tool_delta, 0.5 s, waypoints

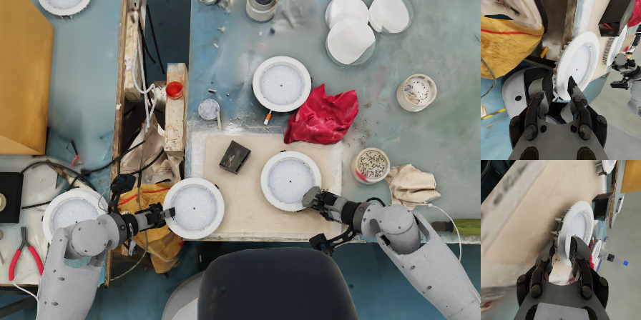R 174 1195 118, -72 62 31, -44 -75 50, 29. L -185 1194 86, 63 72 29, 72 -68 14, 24. Camera 1219, 0 98 18, 100 0 0

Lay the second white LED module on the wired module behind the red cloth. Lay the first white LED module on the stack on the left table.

R499501504500500500499 L499500505500500500499
